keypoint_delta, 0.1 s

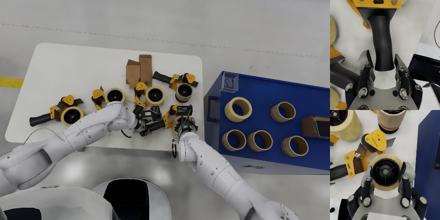R 165 855 246, 4 75 66, 100 -7 3, 70. L -10 896 221, 52 85 1, 24 -14 -96, 54. Camera 934, 7 94 34, 100 -8 0

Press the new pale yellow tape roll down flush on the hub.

R498465507527496503476500501 L500500500491505539510494460
